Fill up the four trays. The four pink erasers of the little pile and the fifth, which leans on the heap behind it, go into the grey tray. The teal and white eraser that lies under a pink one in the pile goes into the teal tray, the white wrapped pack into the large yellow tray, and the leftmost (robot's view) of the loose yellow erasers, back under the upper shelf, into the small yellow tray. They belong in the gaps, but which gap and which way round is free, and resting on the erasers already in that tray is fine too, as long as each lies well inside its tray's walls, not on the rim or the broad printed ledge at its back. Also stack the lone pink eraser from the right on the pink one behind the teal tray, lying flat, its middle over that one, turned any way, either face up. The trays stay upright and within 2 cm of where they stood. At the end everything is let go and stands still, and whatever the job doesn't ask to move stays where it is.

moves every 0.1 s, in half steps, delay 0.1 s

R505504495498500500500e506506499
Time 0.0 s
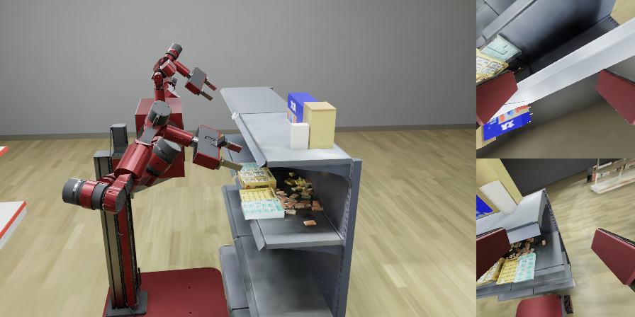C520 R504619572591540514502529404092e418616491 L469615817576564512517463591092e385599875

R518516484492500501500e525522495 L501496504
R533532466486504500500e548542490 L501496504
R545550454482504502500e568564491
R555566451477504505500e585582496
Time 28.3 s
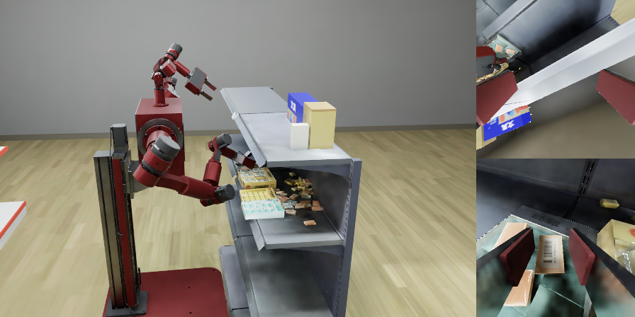C520 R526697757570553547557499418038e473691651 L469615817576564512517463591092e385599875

hold
R500484500
R500468500
R489450490502500500516
R474442482502500500516
R483466490e486498510
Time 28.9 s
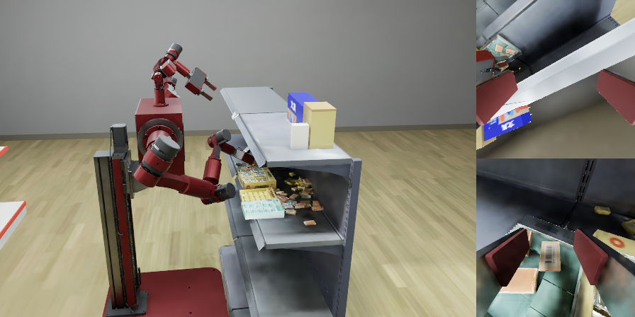C520 R524690756570553548557499418052e474690652 L469615817576564512517463591092e385599875

R496492497e487502506
hold
hold
hold
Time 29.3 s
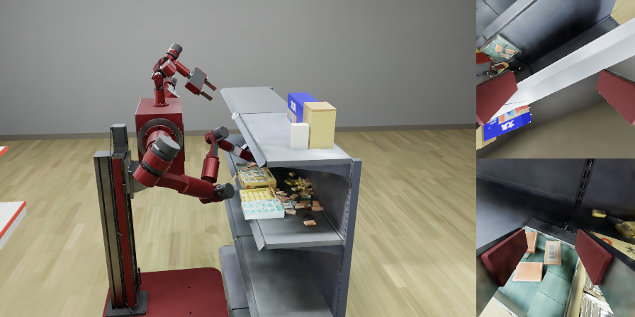C520 R522687755570553548557500418053e472690652 L469615817576564512517463591092e385599875

R507498491e498504498
R526492461503502505500e490520484
R554488419505506505500e478542467
R581494368507512505500e465560449
R600506316506520503500e454570435
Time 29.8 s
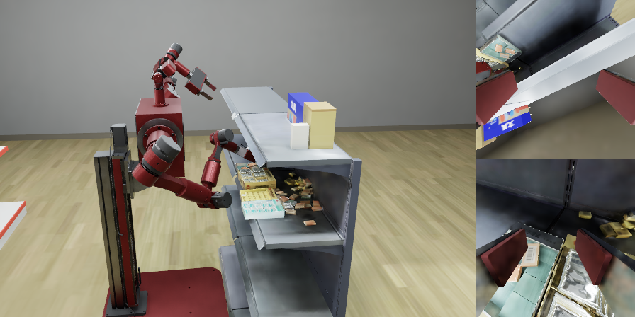C520 R530684743570553548555503417053e469696647 L469615817576564512517463591092e385599875

R606524272498526500500e448570426
R595538251492530497500e444564426
R568542257488530496500e443552432
R540538298484526496500e453540443
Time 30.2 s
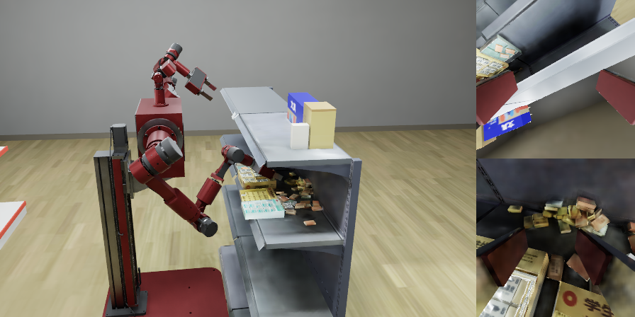C520 R551689694578553533539500408053e458709634 L469615817576564512517463591092e385599875

R520524371490516499500e470522466
R505510450496506499500e488508486
R499504492
hold
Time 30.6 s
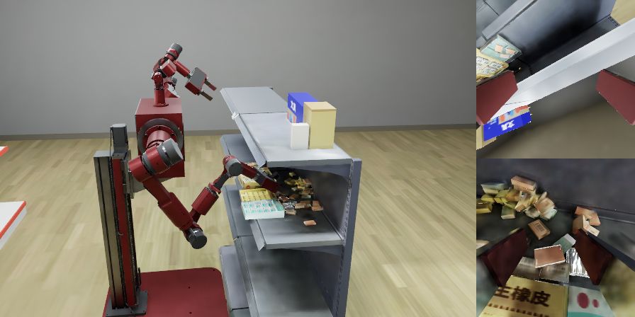C520 R554693671582553521529493405053e452714626 L469615817576564512517463591092e385599875

hold
hold
R504508503497488506500
R505518507496474512500
R507520505496474514500
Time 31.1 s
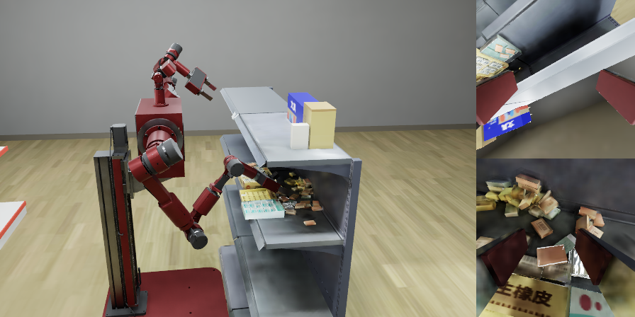C520 R554694673579556526536493407053e454714625 L469615817576564512517463591092e385599875

R506522503494478511500
R504522503497488506500
R502524500
R500518500
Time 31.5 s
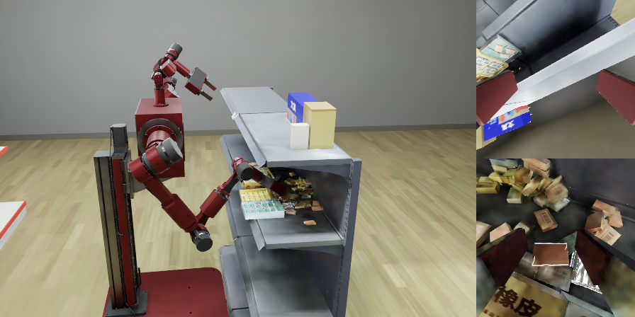C520 R556699673571562534548493413053e460713621 L469615817576564512517463591092e385599875

R500514500
R500506500500498500477
R500502500500498500477
R500500500500500500490
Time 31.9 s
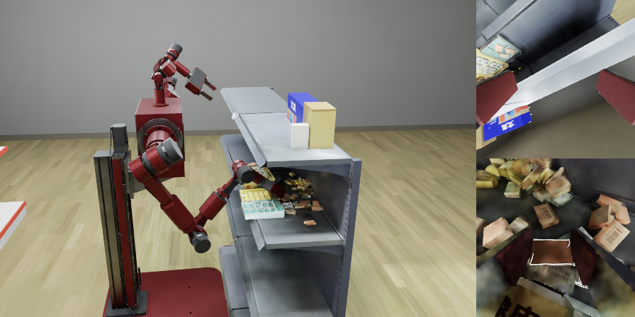C520 R556701673570562535549494413040e459714620 L469615817576564512517463591092e385599875

R500500500500500500491
R500500500500500500491
R500484500
R500468500
R500454500503512494490
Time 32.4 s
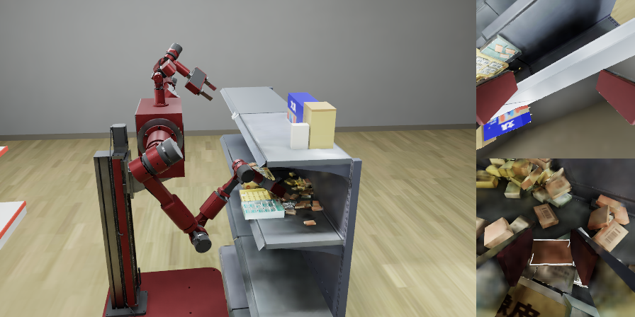C520 R556699673570562535549494413040e459714621 L469615817576564512517463591092e385599875

R500444500506524489490
R498442500506526489490
R498442500506526487490
R500466500503514492490
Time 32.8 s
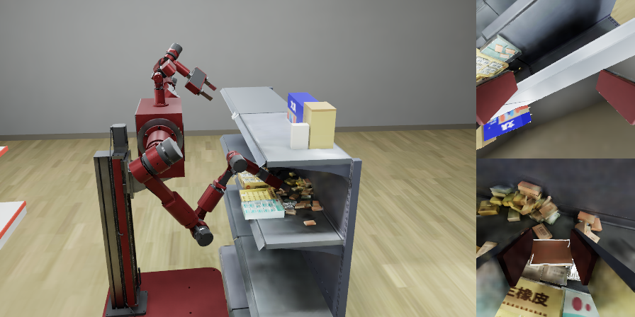C520 R556688672580556524533494406040e459711628 L469615817576564512517463591092e385599875

R500492502
hold
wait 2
R498500518500498500490e501498504
R488500571504492503490e503488521
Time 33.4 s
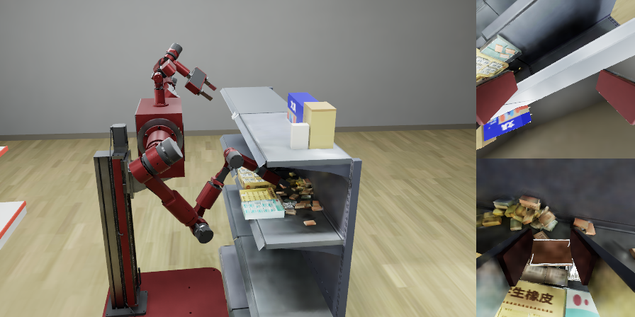C520 R555685673582553522530494405040e458710632 L469615817576564512517463591092e385599875

R473498636509486505490e507478539
R452496689511480506490e506466555
R429498718507476505490e505458565
R406500727503476505490e502452571
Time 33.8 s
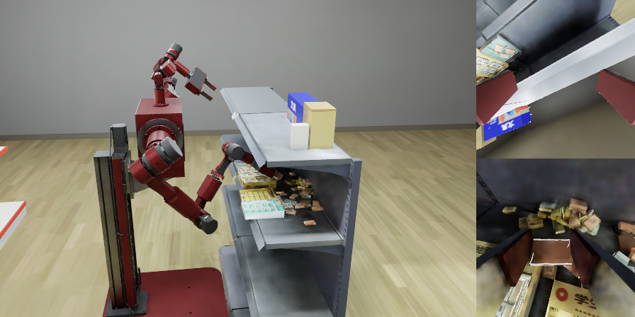C520 R550685699577555532538500407040e459706638 L469615817576564512517463591092e385599875

R389504717502478502490e498448570
R382504694500482498490e495448566
R387510662499484496490e492452557
R409518621497488495490e492458545
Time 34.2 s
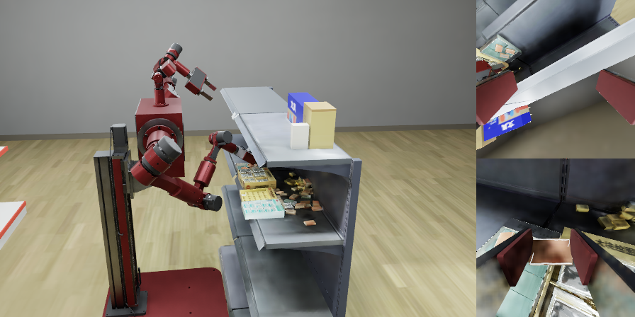C520 R528687745570556544552503414040e459695653 L469615817576564512517463591092e385599875

R430512583497492494490e491468535
R459506547e493480521
R485500518e499492508
R497498504
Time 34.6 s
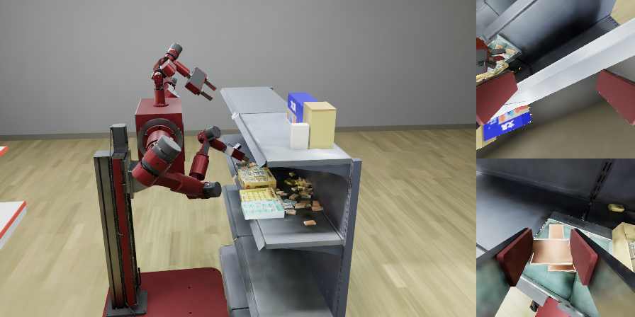C520 R512689765569554548557500418040e458688660 L469615817576564512517463591092e385599875

hold
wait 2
R504510503495500507490
R507520505490500515490
R507522507490500515490
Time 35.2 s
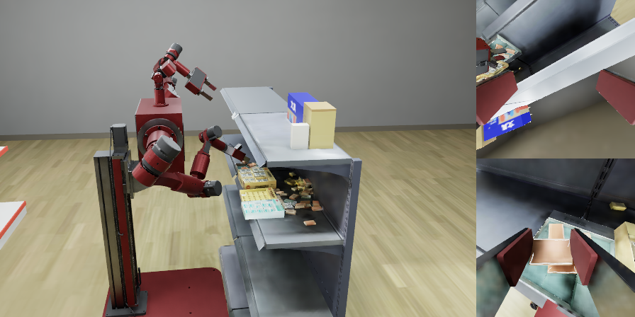C520 R513690765569556547557499418040e458687661 L469615817576564512517463591092e385599875

R505520507490500513490
R502522502495500507490
R500522502
R498518502
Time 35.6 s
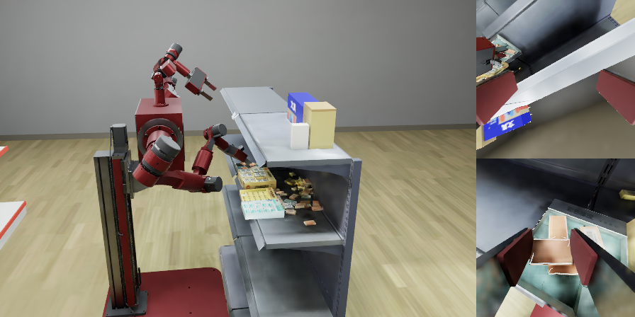C520 R514695766563564543557500418040e459683664 L469615817576564512517463591092e385599875

R500514500
R500506500500500500514
R500500500500500500513
hold
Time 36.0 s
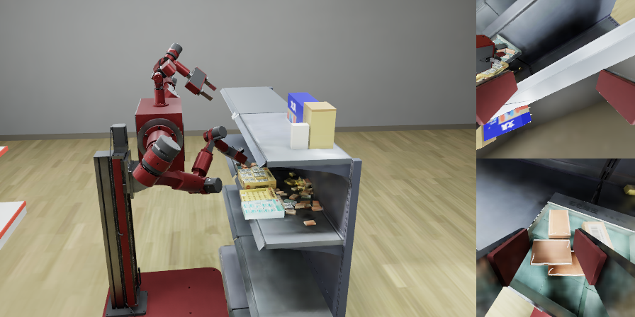C520 R514698766563565543557500418051e458684664 L469615817576564512517463591092e385599875

hold
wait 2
R500484500
R500468500
R498454498508500487490e513506492
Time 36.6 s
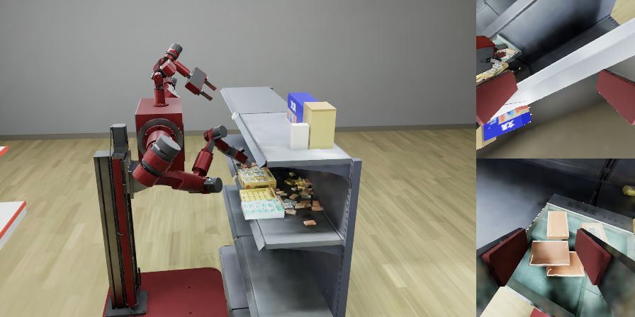C520 R514696766563565543557500418053e459684663 L469615817576564512517463591092e385599875

R496442499518500472490e511526475
R498440498520500470488
R499444496520500470490
R498470498512500484500
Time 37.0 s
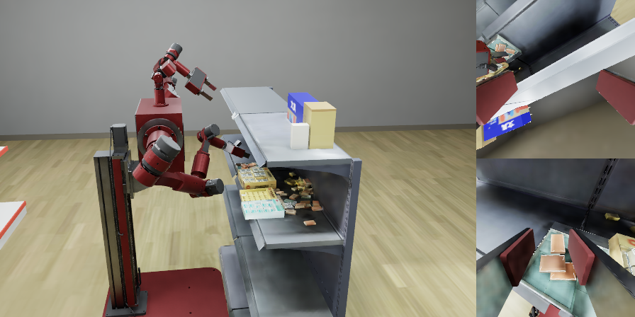C520 R513683766573546550557500418036e460687660 L469615817576564512517463591092e385599875

R500494500
hold
hold
R519500480500506500500e501504496
R568500429502524502500e498516484
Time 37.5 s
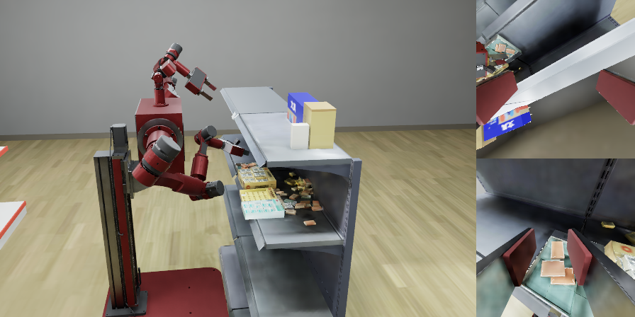C520 R514681765575541551556500417035e461690658 L469615817576564512517463591092e385599875

R622508359503546505500e496532469
R654522289503562506500e494544457
R658540233501574508500e491550448
R632554201499580510500e487548446
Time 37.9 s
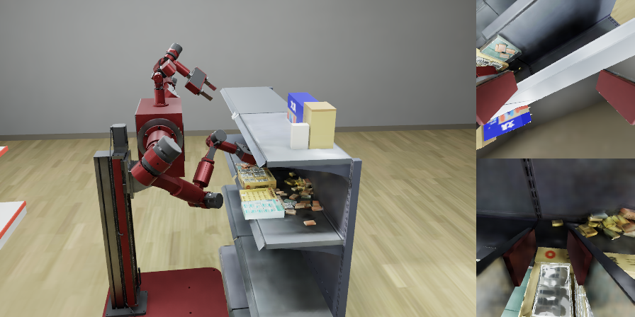C520 R540683730588543521522504403035e460696652 L469615817576564512517463591092e385599875

R587556207495574509500e487542448
R549550250493562509500e488534456
R519532347495538505500e491518475
R506512442498514502500e495508489
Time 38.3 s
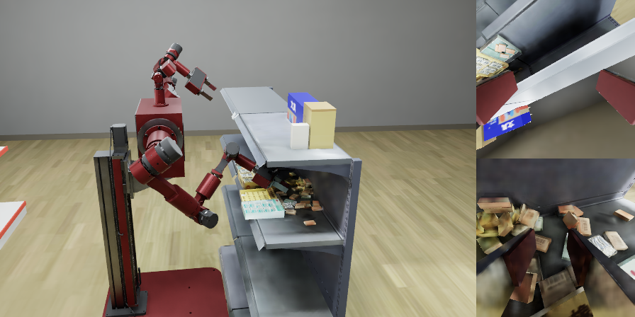C520 R557693674584548476472500404035e457704642 L469615817576564512517463591092e385599875

R501502490
hold
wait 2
R502510498503514506500
R505518497507526511500
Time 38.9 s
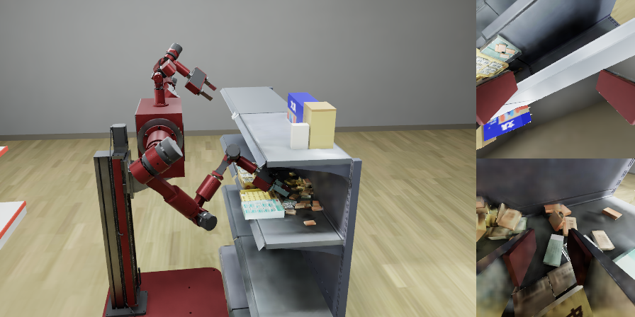C520 R558695669582549471467500406035e457704641 L469615817576564512517463591092e385599875

R506520499504524513500
R506520499505522511500
R502522500503514506500
R500522500
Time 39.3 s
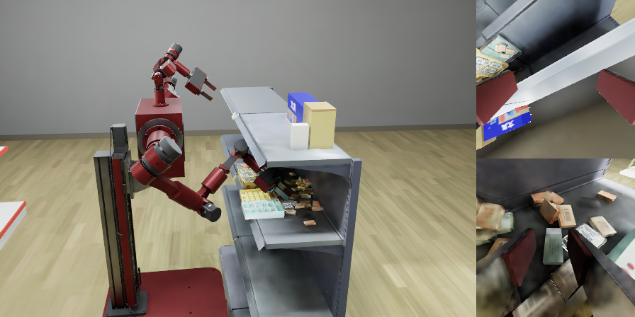C520 R559699668572557460451500413035e461698648 L469615817576564512517463591092e385599875

R500518500
R500512500
R500506500500500500478
R500502500500500500478
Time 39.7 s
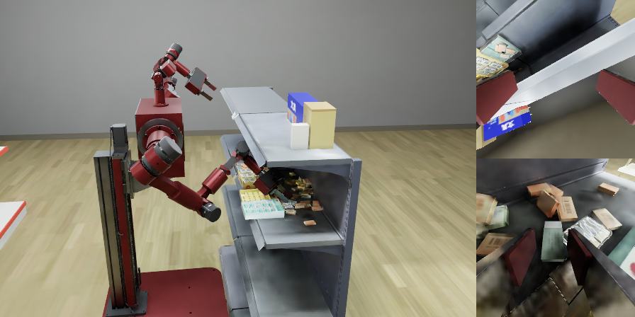C520 R559702668571558459450500414029e461698648 L469615817576564512517463591092e385599875

R500500500500500500489
R500500500500500500490
R500500500500500500490
R500484500
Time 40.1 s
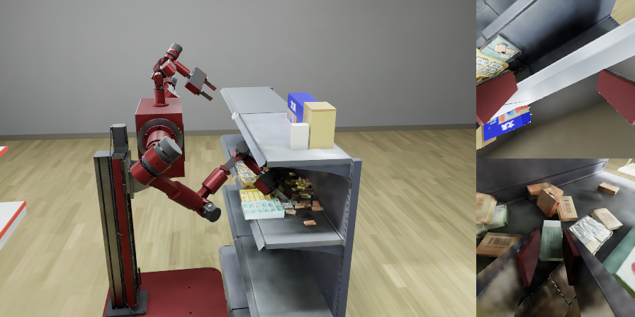C520 R559702668571558459450500414023e461698648 L469615817576564512517463591092e385599875

R500468500
R489454509497488494490
R473444517496476487490
R467444518496472487490
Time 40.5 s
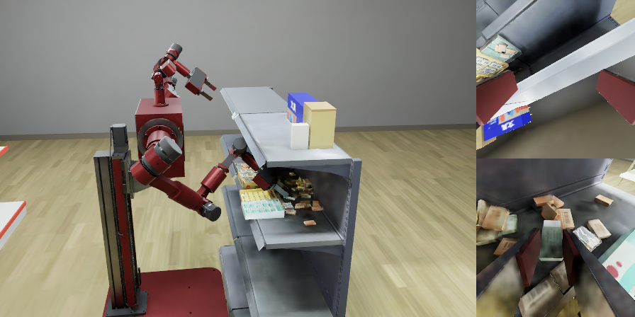C520 R557695670575555462455500410023e460698648 L469615817576564512517463591092e385599875

R469444518495474489490
R483470510497486494490
R495494503
hold
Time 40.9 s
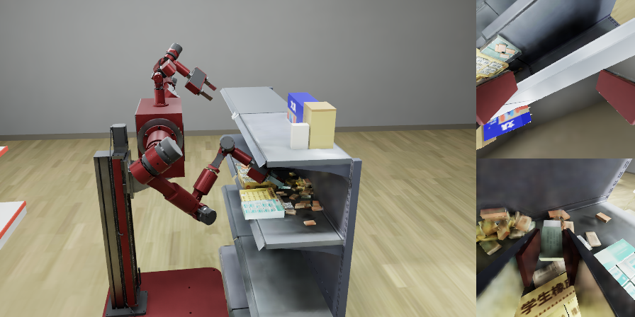C520 R552686673583549473469500405023e455702646 L469615817576564512517463591092e385599875

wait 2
R497502495e496504497
R488508484503496505490e489510488
R476516468505490511490e481520479
R466520457504486513490e472526472
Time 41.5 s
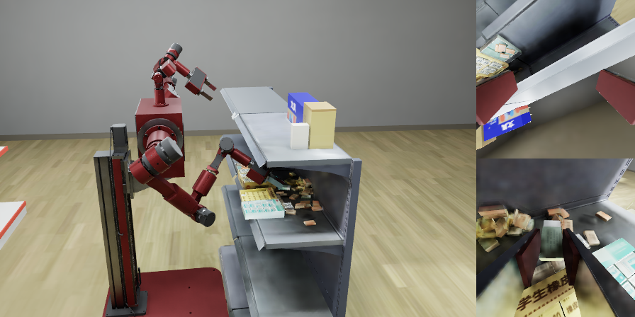C520 R550687671583551476472500404023e454704644 L469615817576564512517463591092e385599875

R455518447506484513490e464530465
R445514442505480511490e459532460
R440504439503478506490e456532456
R437498441502478502490e453528457
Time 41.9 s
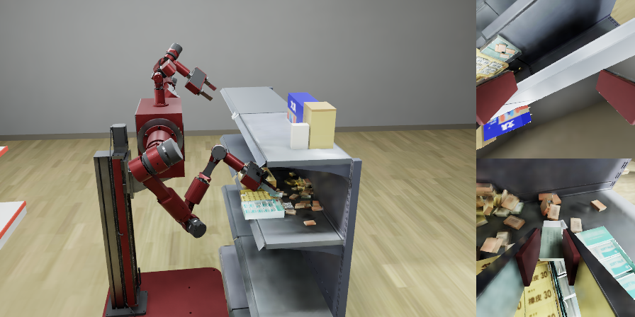C520 R542690661581558487484501401023e447709638 L469615817576564512517463591092e385599875

R437492445500480500490e453526459
R442490452498482498490e461520464
R457490464497486495490e468514471
R474494480498492498490e480508485
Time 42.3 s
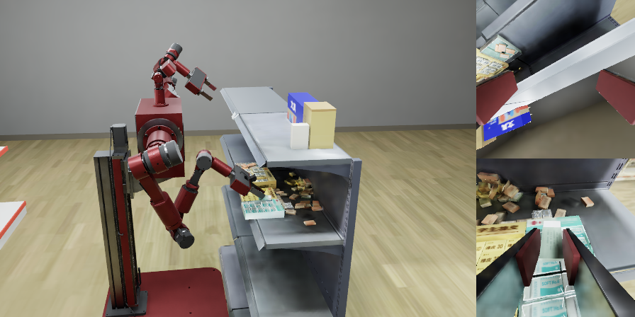C520 R528688649582558501501500400023e438715629 L469615817576564512517463591092e385599875

R489498492e495502495
hold
hold
hold
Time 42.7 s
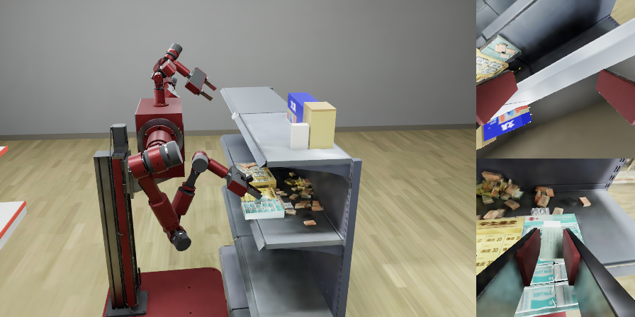C520 R525688647582557503503500400023e435716626 L469615817576564512517463591092e385599875

hold
R504510501
R506520501
R506524499
R506524499
R502524498
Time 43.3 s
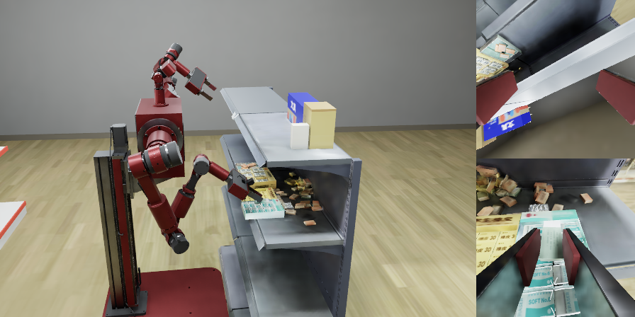C520 R526691647582558503503500400023e434717623 L469615817576564512517463591092e385599875

R500524500
R500520500
R500514500
R500506500500500500514
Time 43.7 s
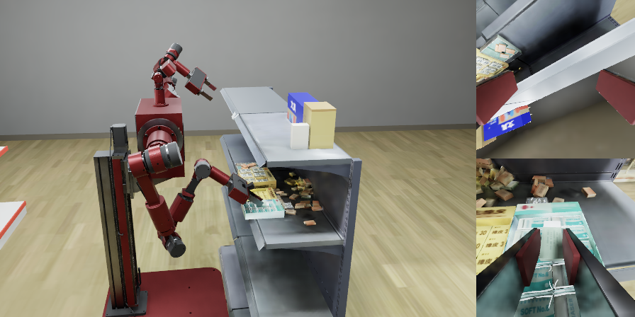C520 R527696647582558503503500400023e431719619 L469615817576564512517463591092e385599875

R500502500500500500512
hold
hold
hold
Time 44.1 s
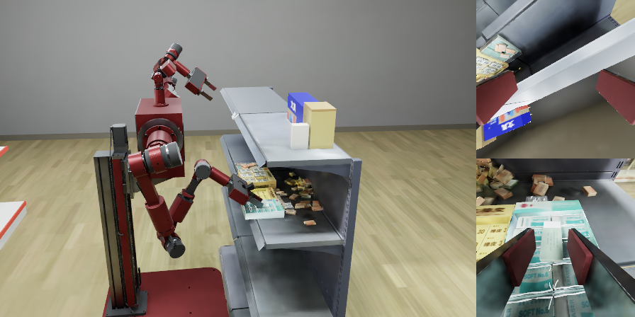C520 R527696647582558503503500400035e431719619 L469615817576564512517463591092e385599875

hold
R500484500
R500468500
R500452500500500500524
R500442500500500500524
R500464502500500500505
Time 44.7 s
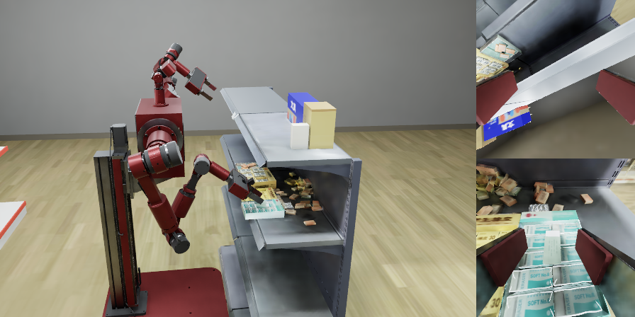C520 R527689647581558503504499400057e435717624 L469615817576564512517463591092e385599875

R500490502
R500500500
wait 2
R521504511500498498500e516504490
R568516536497488495500e555508469
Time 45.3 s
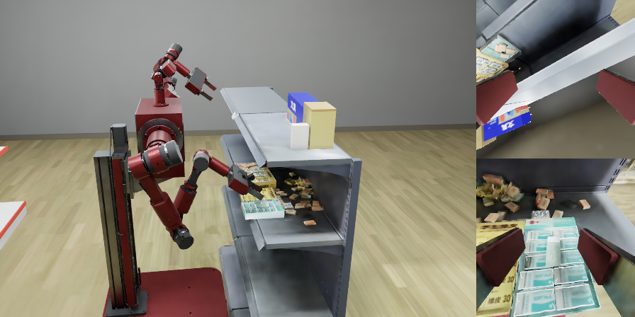C520 R527686647582558503504500400059e438715629 L469615817576564512517463591092e385599875

R616532552496480497500e598508447
R641540548498480500500e622502434
R631534528502486502500e613492439
R588524508501494504500e575490456
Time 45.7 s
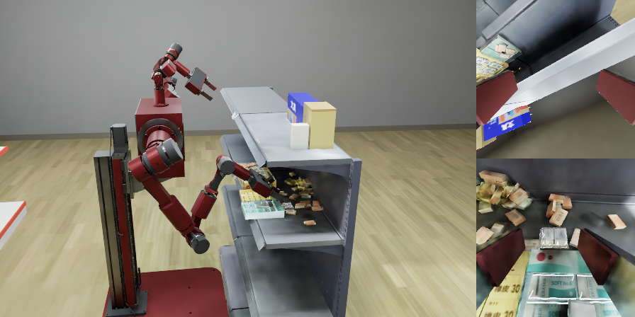C520 R551693657581557513517499401059e457716618 L469615817576564512517463591092e385599875

R534508501e530496484
R506500501
hold
hold
